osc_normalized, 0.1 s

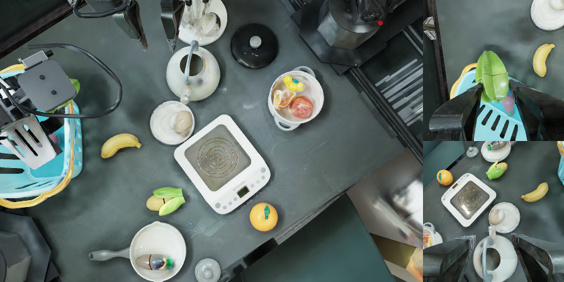R 116 -57 218, -55 29 -78, 68 70 -22, 43. L 131 139 227, 32 -36 -88, -94 2 -35, 31. Camera -125 3 703, 11 -8 -99, -58 -82 0

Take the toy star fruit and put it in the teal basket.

[-0.002, -0.040, -0.027, -0.014, -0.073, 0.004, -0.34, 0.060, 0.068, -0.024, 0.003, 0.051, 0.033, 1.00]
